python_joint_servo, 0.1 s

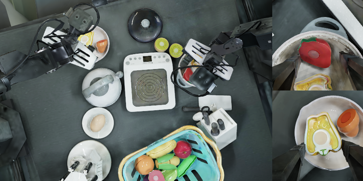R joints 21 4 34 24 29 -36, -185 -110 59, -33 30 -90, 77 64 -7, 47. L joints -13 -10 58 47 24 -95, -5 181 30, 21 -43 -88, -77 -62 12, 53. Camera 17 -2 788, -2 1 -100, 29 96 0
right.servo_j([0.365, 0.078, 0.590, 0.419, 0.498, -0.635])
right.gripper.move(0.047)
left.servo_j([-0.233, -0.170, 1.015, 0.816, 0.421, -1.652])
left.gripper.move(0.053)

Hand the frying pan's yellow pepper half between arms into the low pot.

right.gripper.move(0.033)
left.servo_j([-0.220, -0.169, 1.014, 0.805, 0.422, -1.643])
left.gripper.move(0.052)
